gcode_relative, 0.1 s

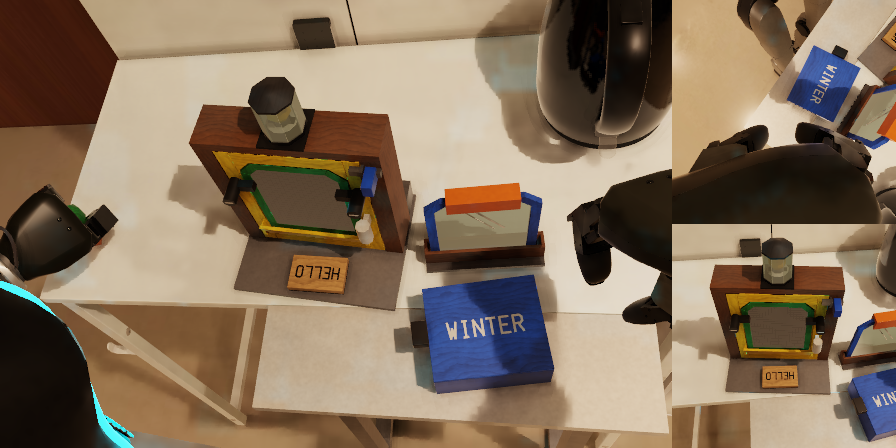R 252 -267 188, -25 25 -93, 74 67 -2, 27, tips -30 66 127, -27 100 122, -56 44 54. L 318 343 46, 56 41 -72, 59 -80 0, 23, tips 7 70 130, 3 100 133, 43 41 59. Camera 22 -196 708, 44 27 -86, 21 -96 -20

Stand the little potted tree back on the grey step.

T1 G91 G1 X0.0 Y0.0 Z0.0 A0.0 B0.0 C0.0 S33.6
T2 G91 G1 X0.3 Y-0.7 Z7.9 A-0.1 B0.0 C0.2 S0.0
